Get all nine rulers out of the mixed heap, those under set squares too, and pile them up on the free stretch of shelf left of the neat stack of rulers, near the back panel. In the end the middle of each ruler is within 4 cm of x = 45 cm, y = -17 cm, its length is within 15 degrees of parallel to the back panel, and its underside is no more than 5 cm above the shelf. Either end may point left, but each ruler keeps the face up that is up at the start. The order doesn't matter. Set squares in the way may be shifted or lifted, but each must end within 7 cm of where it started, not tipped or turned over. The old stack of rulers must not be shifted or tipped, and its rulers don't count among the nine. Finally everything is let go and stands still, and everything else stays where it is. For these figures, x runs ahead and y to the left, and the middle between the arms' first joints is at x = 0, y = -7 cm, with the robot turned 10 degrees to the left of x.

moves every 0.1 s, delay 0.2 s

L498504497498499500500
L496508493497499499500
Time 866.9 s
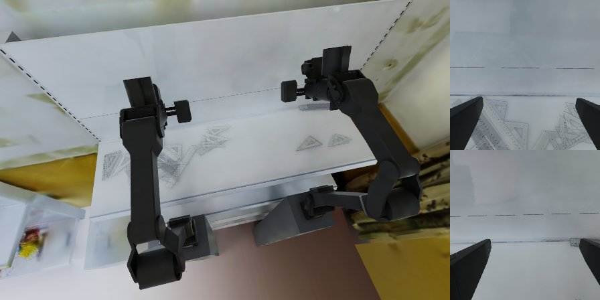C561 R561616379486561578598500518086 L449616353485564575598500520087

L492519484492497498500
L487527476489495498500
L483537467484493497500
L480544462481492495500
L479547459480492494500
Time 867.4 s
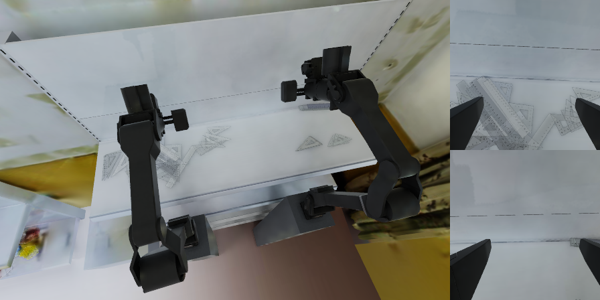C561 R561616379486561578598500518086 L445625346483573566597500524086

L479547459481492493500
L481540465484493494500
L484533470486494495500
L490522481491497497500
L494514488494498498500
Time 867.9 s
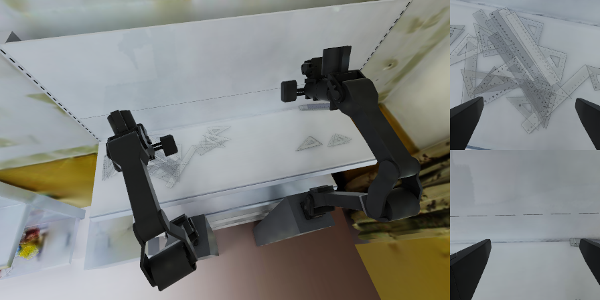C561 R561616379486561578598500518086 L435646327485591538593500537086

L498505495
L499501498
hold
hold
L496504497499500499495
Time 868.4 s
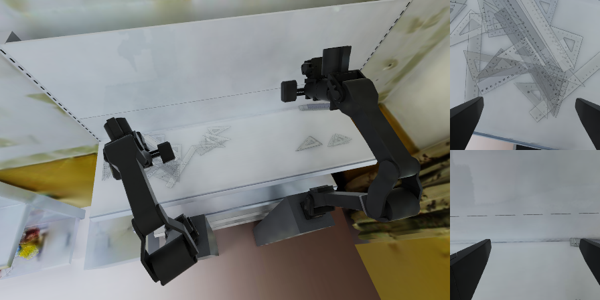C561 R561616379486561578598500518086 L434651323487594531592500539086

L493508494497500498495
L483518486493500497492
L476526480489500496492
L467536473485500494495
L462541469483501493492
L465538471484501493492
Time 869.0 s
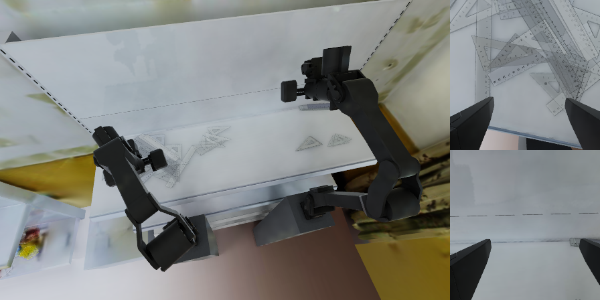C561 R561616379486561578598500518086 L426659316492598520592500539069

L469532476487501495492
L480521484492500496492
L487513489495499498492
L494505496498500499495
L497502499499500500492
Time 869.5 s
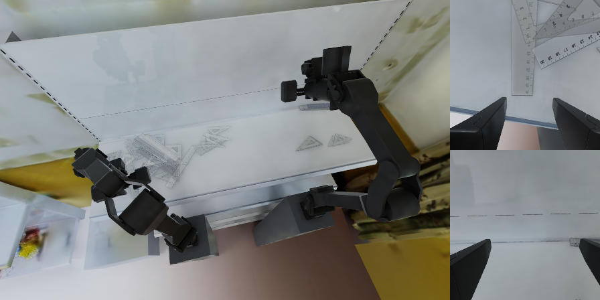C561 R561616379486561578598500518086 L412674305502600499592499538048

L500500500500500500494
hold
L500500500500500500494
L499500500500500500505
hold
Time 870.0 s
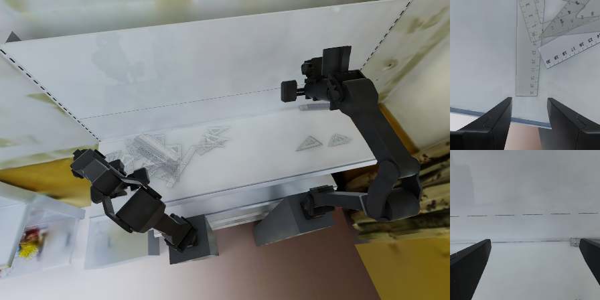C561 R561616379486561578598500518086 L411675304503600497592499539036

hold
hold
L499506502
L499513503
L499517502500501500500
L499517502
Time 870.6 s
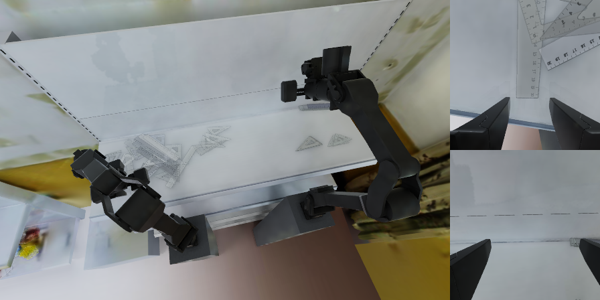C561 R561616379486561578598500518086 L411676304502600497592499538036

L500513500
L500509500
L500506500
L500505500
L500505499
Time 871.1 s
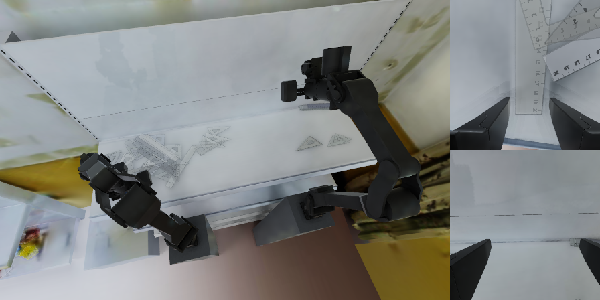C561 R561616379486561578598500518086 L410683305502600498593499538036

L500504500
L500503500
hold
L501502499
L501502499
L501502499
L501502500
L501502500
L501502500
L501502499
L501502499
L501502499
L501502500
L501502499
L500502500500500500495
L501502499500500500495
L501502500500500500492
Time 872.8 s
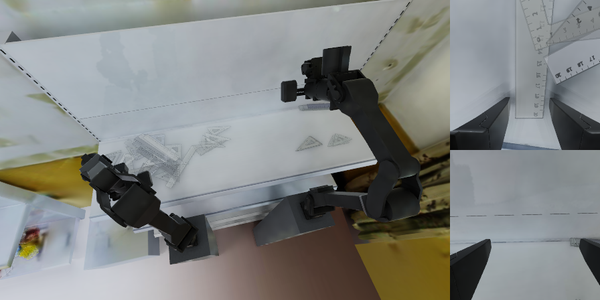C561 R561616379486561578598500518086 L410684305502600498593499538036

L502502500500500499492
L501501500500500499492
L502501500500500499492
L502502500500500499495
L502502500500500499495
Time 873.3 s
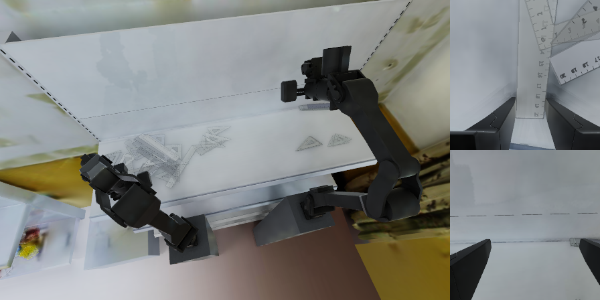C561 R561616379486561578598500518086 L409684305500600497593501538026

L499498498500500500506
L495494497
L494488497497500507500
L493481498494500516500
L493482497493500516500
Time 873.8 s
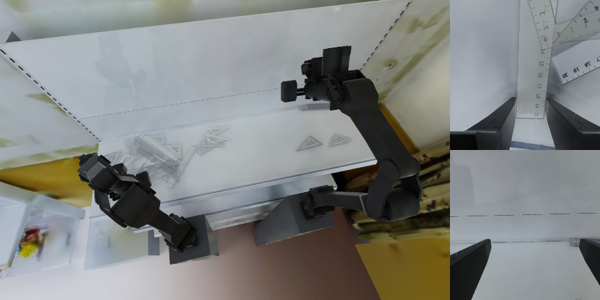C561 R561616379486561578598500518086 L409684304501600498593500538025

L491484496495500513500
L486488494497500508500
L483490493498500506500
L481493492498500504500
L482496493
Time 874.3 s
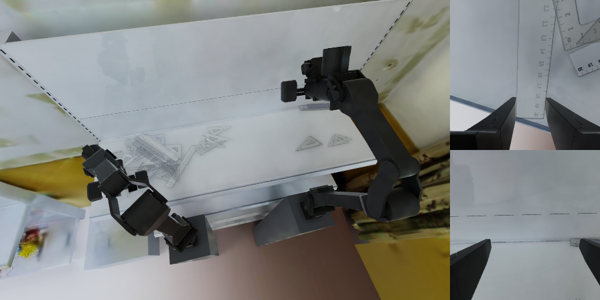C561 R561616379486561578598500518086 L404676302479597489590524536025

L489498496
L496499498
hold
hold
hold
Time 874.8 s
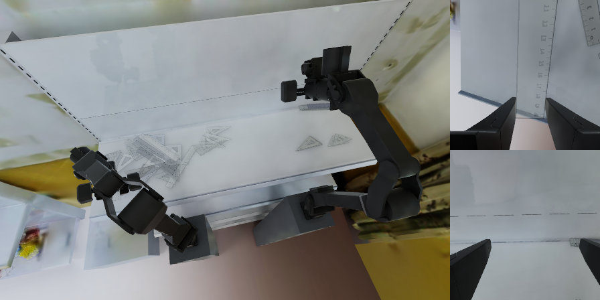C561 R561616379486561578598500518086 L398675300477596487590526535025

L504499503500502500500
L508498505500503500500
L523497514500509501500
L536497522500514501500
L549499530500519501500
L555499534499522502500
L559500537499523502500
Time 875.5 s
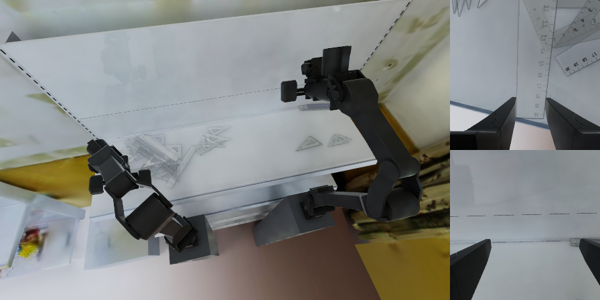C561 R561616379486561578598500518086 L409674307474596491594527522025

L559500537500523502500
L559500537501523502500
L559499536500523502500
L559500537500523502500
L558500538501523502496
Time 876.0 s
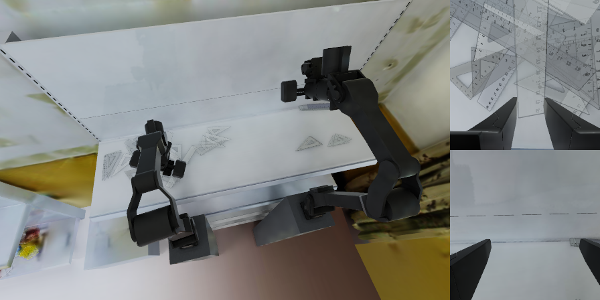C561 R561616379486561578598500518086 L438673324469595502594531483019

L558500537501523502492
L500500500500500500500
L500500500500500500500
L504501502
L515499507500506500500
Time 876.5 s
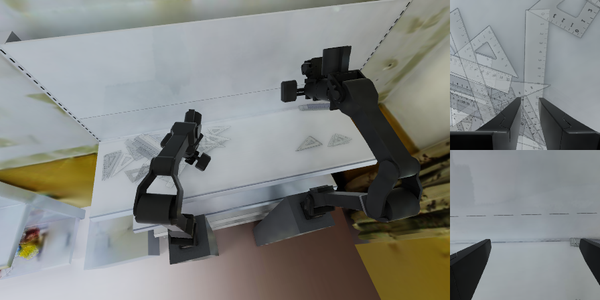C561 R561616379486561578598500518086 L455674336469594510586533460015

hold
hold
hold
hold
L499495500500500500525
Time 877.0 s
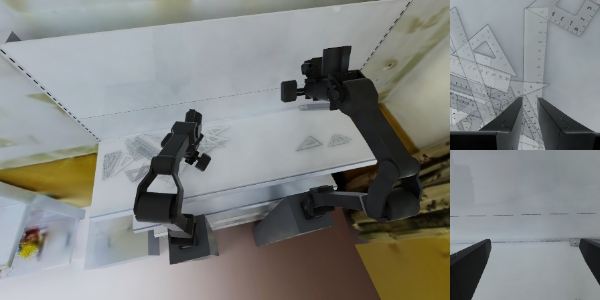C561 R561616379486561578598500518086 L458674337469594511585533458013

L499490500500499500525
L490486494499494496512
L480484488497490492500
L466491479495483486500
L457497472494478482500
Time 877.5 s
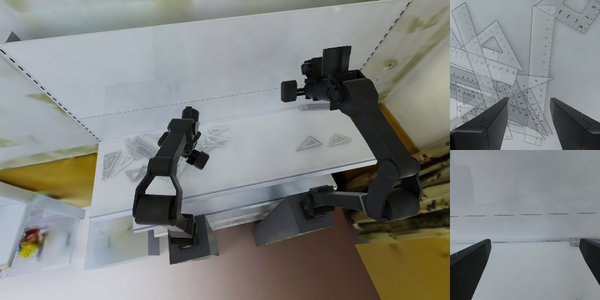C561 R561616379486561578598500518086 L455670336471595509587530462037

L458501473496478482500
L465501478498481484500
L480505487499489490500
L490507493500494495500
L497505498
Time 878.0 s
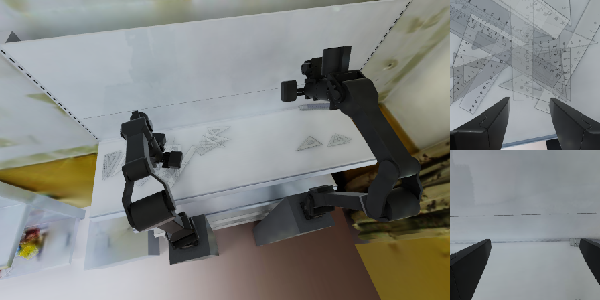C561 R561616379486561578598500518086 L437668325497600497600502493037

L498502499
hold
hold
L502508500495501500500
L503516499490502500500
L502519499490502500500
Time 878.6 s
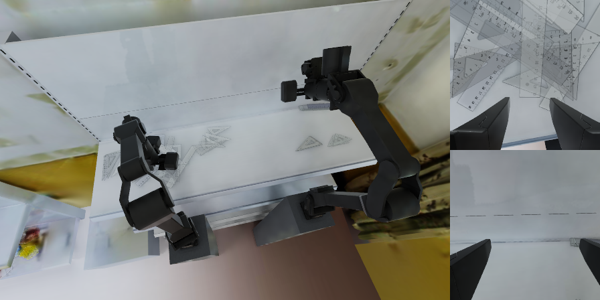C561 R561616379486561578598500518086 L435670324501600496600499496037

L501518499493501500500
L500513500497500500500
L500510499
L500507500
L500506499
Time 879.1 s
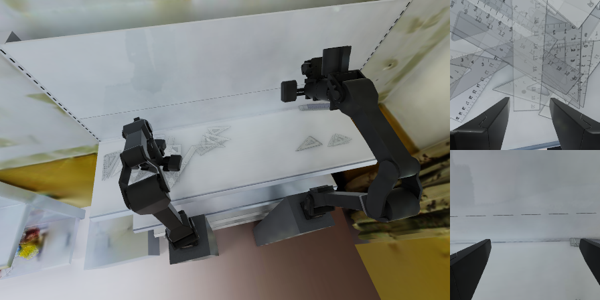C561 R561616379486561578598500518086 L436677323501599485600498494037

L500505500
L500504500
L500502500
hold
L500500499500500500495
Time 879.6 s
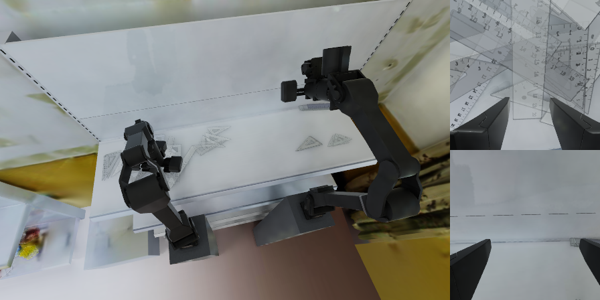C561 R561616379486561578598500518086 L436680323501599485600498494037

L500500499500500500495
L500501500500500500492
L499500500500500500492
L500500500500500500495
L500500500500500500492
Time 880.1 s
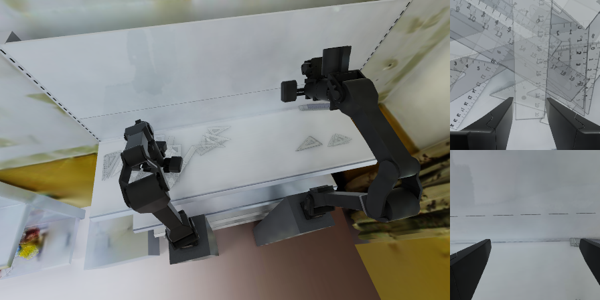C561 R561616379486561578598500518086 L437680323501599485600498494030

L500500500500500500495
L500500500500500500495
L500496500500500500506
L500492500
L499488500
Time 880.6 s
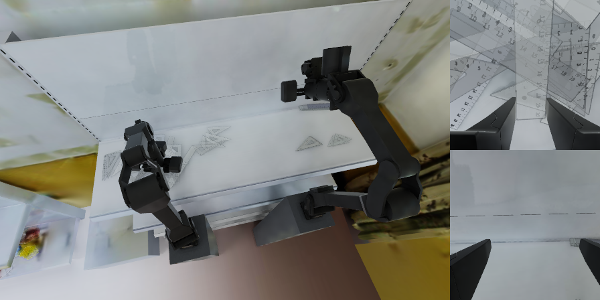C561 R561616379486561578598500518086 L436680323501599485600499494025

L499486500
L500487501
L500488501
L500494500
L500498500
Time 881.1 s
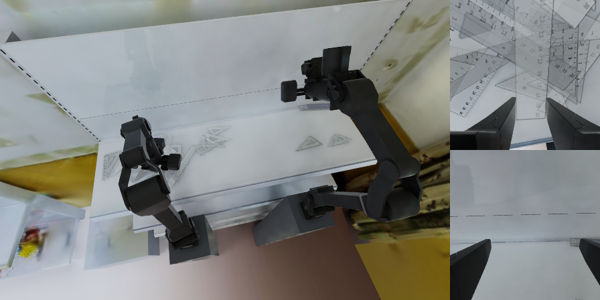C561 R561616379486561578598500518086 L436674323501599485600498494025

hold
hold
L504499502500502501500
L508498505500504502500
L522498513501510503500
L534498519502515504500
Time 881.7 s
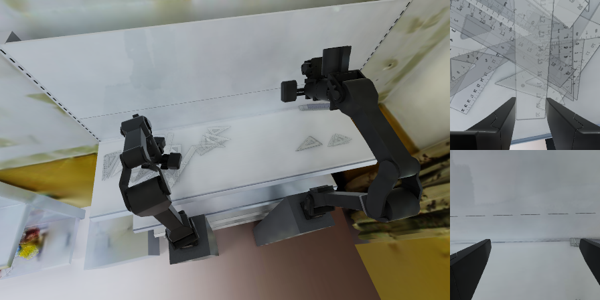C561 R561616379486561578598500518086 L437673324500599485600499492025

L548499527503521506500
L555500531504524507500
L558500535505525507500
L557500536506525506500
L556500538506526506500
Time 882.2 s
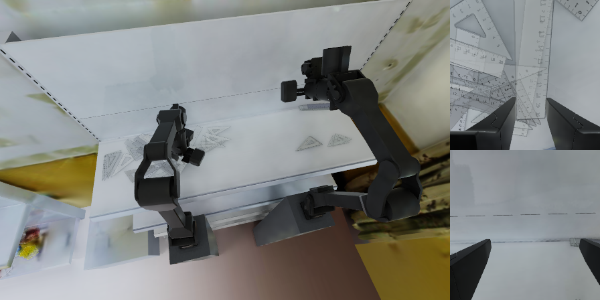C561 R561616379486561578598500518086 L458673335487599492592509461025

L556500538506526506500
L556500539507526505500
L556500540507525504500
L556500540508525503500
L556500540508526503500
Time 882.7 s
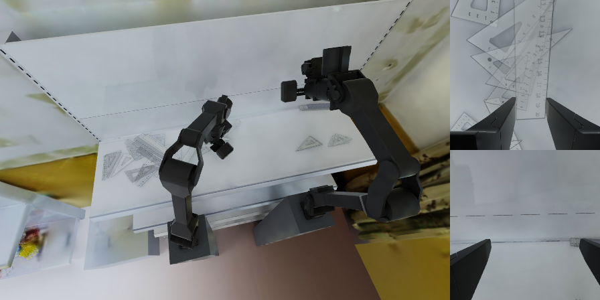C561 R561616379486561578598500518086 L485674353478597511565523427025

L555502541508526502500
L554502542507525501500
L544509536506520501500
L536516530505517501500
L520518518503510500500
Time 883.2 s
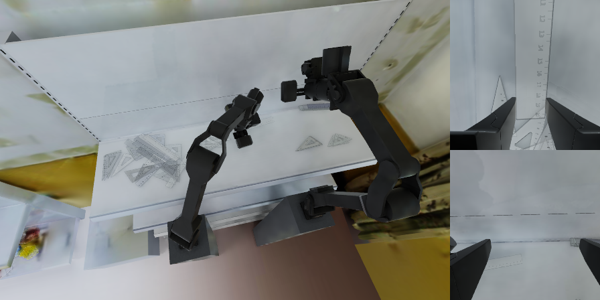C561 R561616379486561578598500518086 L510675372483594530531534411025

L509515508502504500500
L502508502501501500514
L500505500500500500514
L500502500499500500509
hold
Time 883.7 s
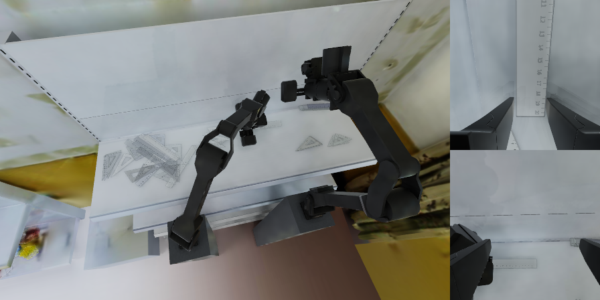C561 R561616379486561578598500518086 L519682380488592537516539409035

hold
hold
hold
L499493499
L499485499500499500500
L486475491499488499500
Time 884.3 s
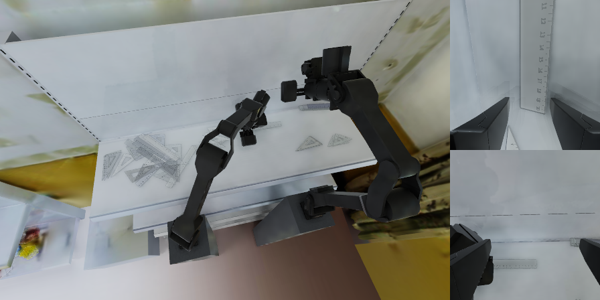C561 R561616379486561578598500518086 L519682380488592536516538409037

L474468484497478499500
L458478474495466498500
L450492468494459497500
L446500465494455495500
L446500465494455494500
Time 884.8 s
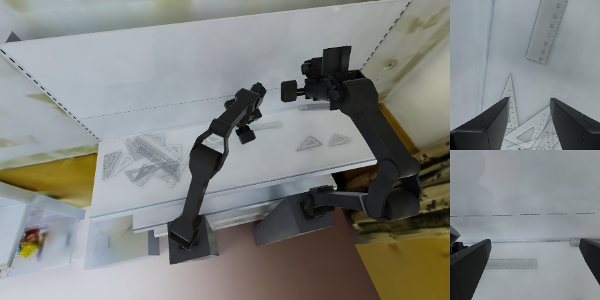C561 R561616379486561578598500518086 L508671372479594526546533418037

L447499465496455493500
L446500465497455493500
L447500465498455492500
L447500465499455492500
L448499465501455492500
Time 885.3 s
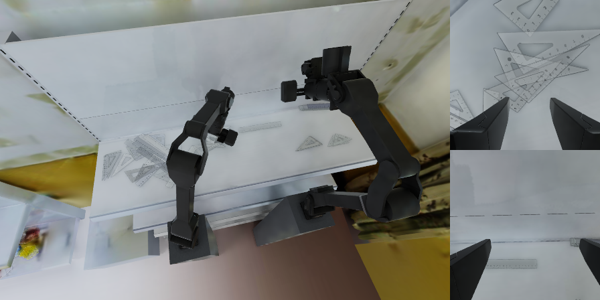C561 R561616379486561578598500518086 L482670356477597500594522475037

L448499466501455493500
L448500466503455493500
L448500466504455493500
L453501470505460494500
L458502473504464495500
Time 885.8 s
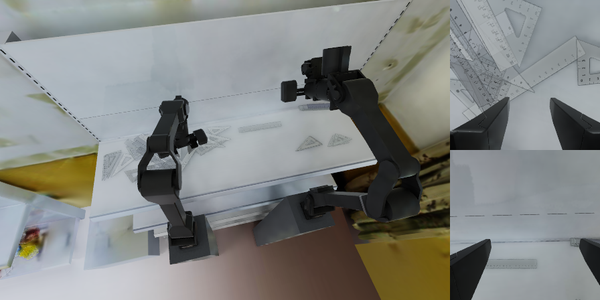C561 R561616379486561578598500518086 L456670340493599491586510550037

L473505483503476497500
L484505490502486499500
L495503496501495500500
L498501498
hold
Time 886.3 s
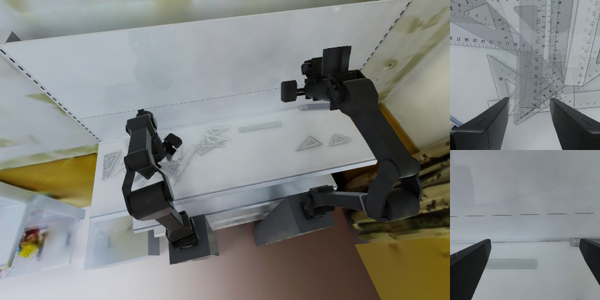C561 R561616379486561578598500518086 L440671331502600495556503583037

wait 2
L503507501
L505513502499500498500
L504516501
L502516501
L501513500
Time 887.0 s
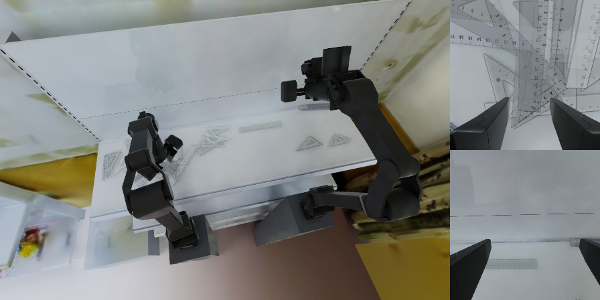C561 R561616379486561578598500518086 L441674331503600495555502583037

L500510500
L500507500
L500505500
L500504500
L499504500
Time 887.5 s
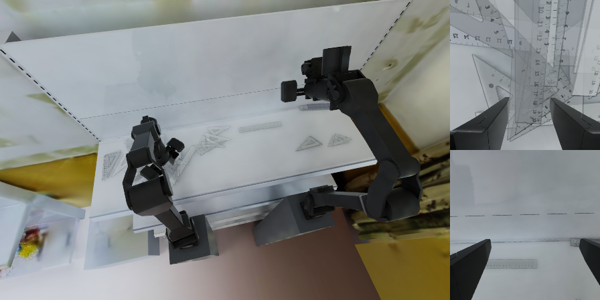C561 R561616379486561578598500518086 L442679331504600495555502583037

L499503500
hold
L500501500500499500495
L500501500500499500495
L500500499500500500492
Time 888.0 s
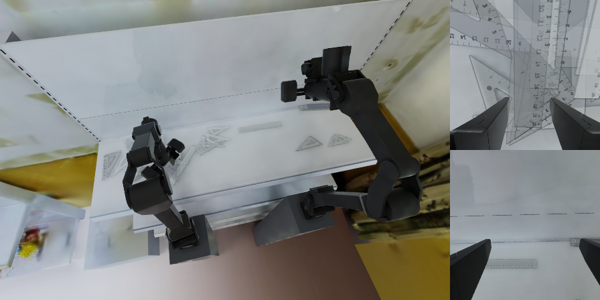C561 R561616379486561578598500518086 L442681331504600495555502583036

L500500500500500500492
L500500500500500500492
L500500500500500500492
L500500500500500500495
L500500500500500500495
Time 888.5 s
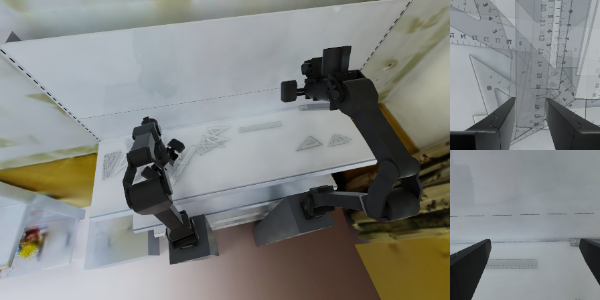C561 R561616379486561578598500518086 L442681331504600495555502584025

L500495500500500500506
L500489500
L500484500
L500483500
L500484500
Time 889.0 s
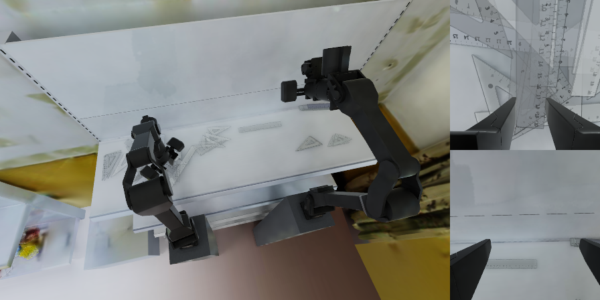C561 R561616379486561578598500518086 L442678331504600495555502584025

L499485501
L500491501
L500497501
hold
hold
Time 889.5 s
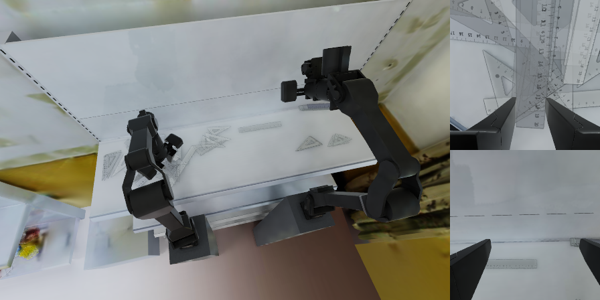C561 R561616379486561578598500518086 L442672331504600495555502584025

L504499501500503500500
L508498502499506501500
L521498504498515502500
L531498506498523502500
L542499508497532503500
L548499510497536505500
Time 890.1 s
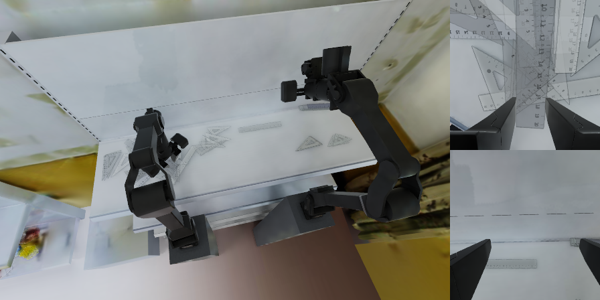C561 R561616379486561578598500518086 L448672332501600493566504575025

L550499512498539506500
L550500513498539506500
L550500516499539506500
L549500519499538506500
L548500525500538505500
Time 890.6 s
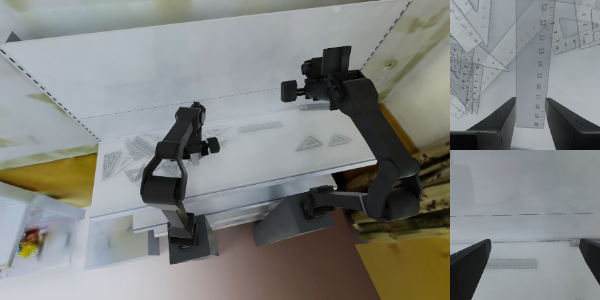C561 R561616379486561578598500518086 L469672336490599491596512527025

L546500530501538505500
L545500537502539505500
L545500541503539506500
L544500544504539505500
L543501545504539504500
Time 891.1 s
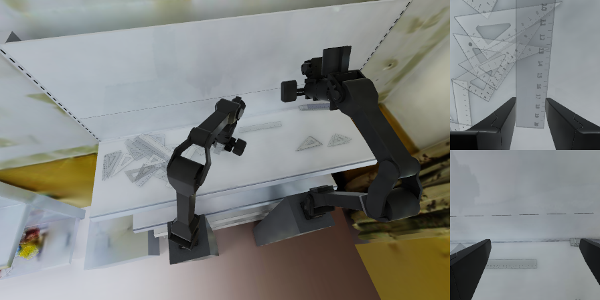C561 R561616379486561578598500518086 L495672350478598505587521456025

L543501547504538503500
L543502548505538503500
L538510542505533503500
L532517535504528502500
L519518520502517501500
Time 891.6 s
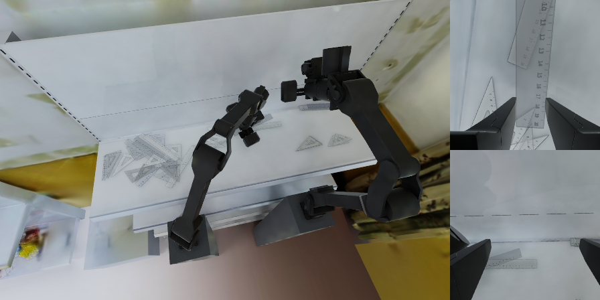C561 R561616379486561578598500518086 L514674370483596523546528416025

L508515509501508500500
L502509502500502500514
L501505501500500500514
L500501500500500500509
hold
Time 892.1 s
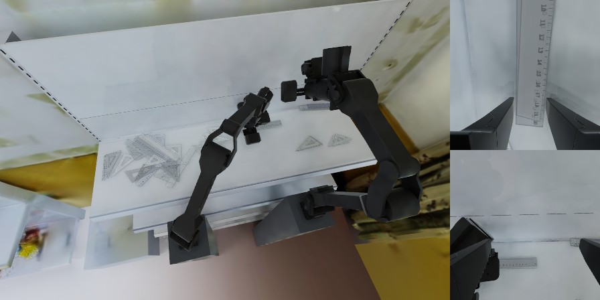C561 R561616379486561578598500518086 L522682379489595530521532408029

hold
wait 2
L499493499
L499486499500499500500
L486478490499488499500
L473473481497478499500
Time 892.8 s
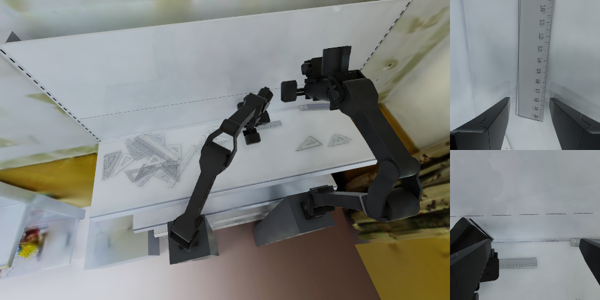C561 R561616379486561578598500518086 L522681379488595529521531407037

L457482471496466498500
L448493467495460497500
L443500466495456496500
L442500468495456495500
L443499469497456495500
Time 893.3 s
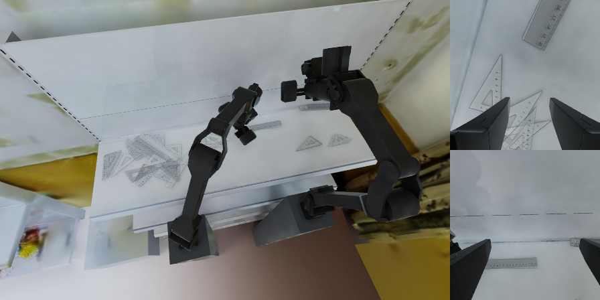C561 R561616379486561578598500518086 L505672368479596516564526428037

L444500470498456494500
L444500471499456493500
L443499471499456493500
L443499471500456494500
L443500471501456494500
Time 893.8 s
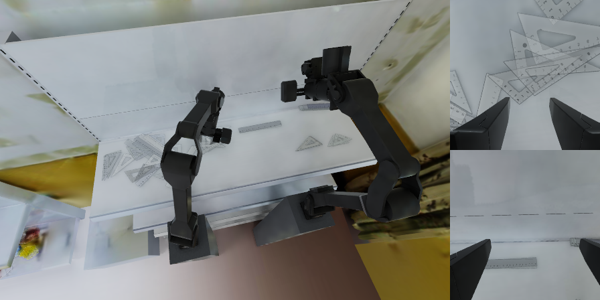C561 R561616379486561578598500518086 L477671354483599496598517493037

L443500472503456494500
L444500473503456494500
L450501476504461495500
L456503479504466497500
L472505486503478498500
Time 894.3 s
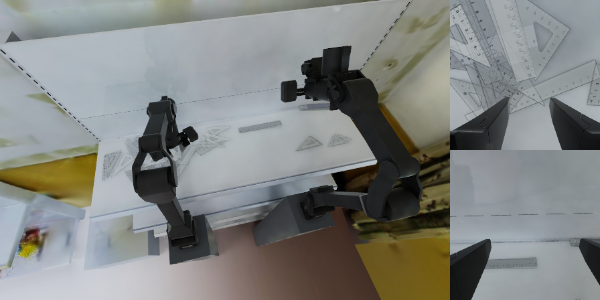C561 R561616379486561578598500518086 L449670341498600492577507564037

L483505492502487499500
L494503497501495499500
L498501499
hold
hold
